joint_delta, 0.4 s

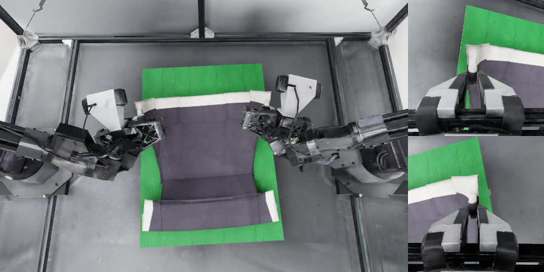R joints 8 -5 34 -45 72 127, 104 -163 163, 66 3 -75, -13 -98 -16, 11. L joints -12 -2 30 44 75 -132, 81 150 165, 67 -4 -74, 16 -96 21, 12. Camera -156 -7 799, 29 0 -96, 0 -100 0

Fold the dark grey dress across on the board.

R645518496380664613489 L368524497632649412488
